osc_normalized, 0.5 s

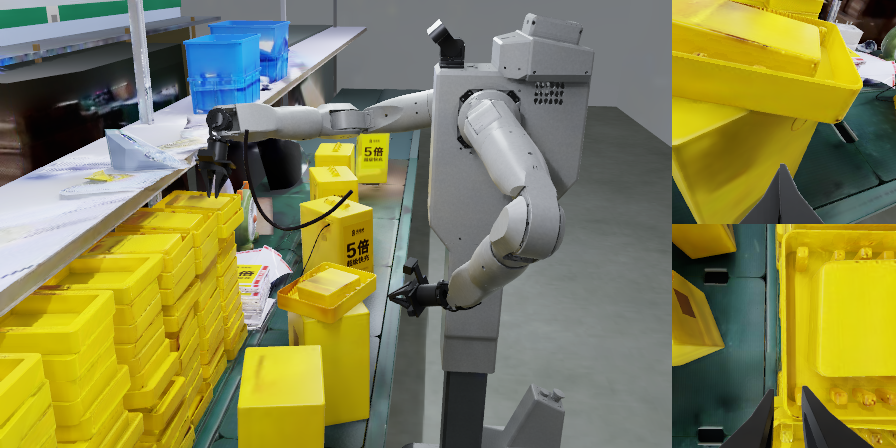R 745 88 576, 2 49 -87, 100 -3 0, 17. L 231 232 349, 85 -43 -31, -40 -90 17, 0. Base. Camera 215 1871 1153, 10 -93 -34, -99 -10 0

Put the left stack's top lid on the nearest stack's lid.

[0.004, 0.355, -0.160, 0.015, -0.008, 0.002, 0.59, 0.000, 0.000, 0.000, 0.000, 0.000, 0.000, 1.00, 0.000, 0.000, 0.000]
